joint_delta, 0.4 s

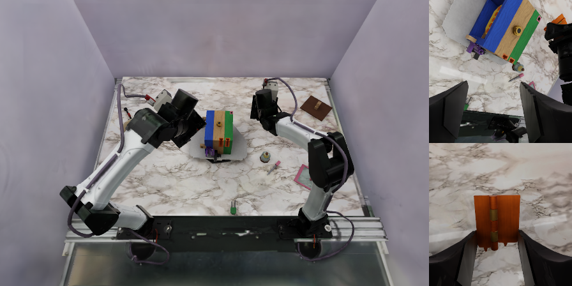R joints 22 105 71 -2 24 16, 479 -171 111, 83 -10 -55, -11 -99 1, 51. L joints -41 79 94 -68 -16 -74, 262 106 291, 62 -16 -77, 45 -73 52, 66. Camera -162 46 951, 50 -1 -87, -1 -100 1

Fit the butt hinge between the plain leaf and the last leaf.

R567366340790530324459 L497506502488461477501
